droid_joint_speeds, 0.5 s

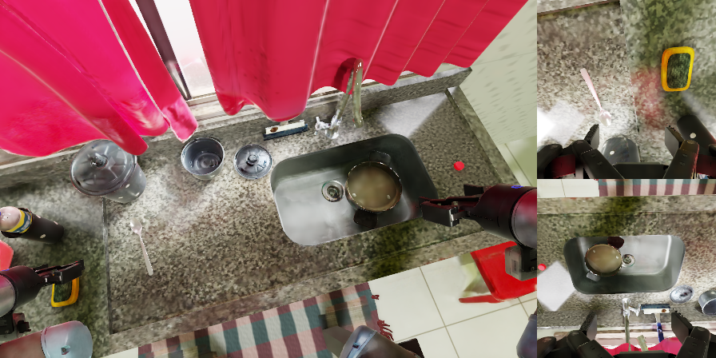R joints 45 -127 112 -96 -71 -40, 373 -368 408, 48 -1 -88, 1 100 0, 88. L joints 94 -98 123 -136 -97 11, 473 431 205, 36 -10 -93, 16 99 -5, 80. Camera 289 -16 919, 36 -9 -93, -25 -97 0

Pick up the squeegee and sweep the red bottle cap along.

[0.00, 0.00, 0.00, 0.00, 0.00, 0.00, 0.00, -0.13, -0.08, -0.09, 0.13, -0.01, -0.09, 0.52]
